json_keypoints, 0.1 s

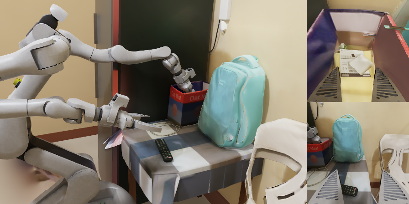R 347 -252 235, 94 2 -34, 2 -100 0, 119. L 812 172 150, 57 8 -82, 14 -99 0, 102. Camera 1 -1122 678, 35 87 -34, 93 -37 0
{"right": {"points": [234.5, -254.5, 275.8, 345.9, -182.1, 235.8, 349.1, -321.1, 235.2]}, "left": {"points": [743.3, 162.5, 248.2, 820.5, 112.0, 150.1, 802.8, 232.8, 150.1]}}

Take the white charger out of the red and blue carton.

{"right": {"points": [234.5, -254.5, 275.8, 345.9, -182.2, 235.8, 349.1, -321.1, 235.2]}, "left": {"points": [756.6, 163.8, 232.0, 839.4, 109.5, 140.4, 827.7, 232.3, 140.0]}}
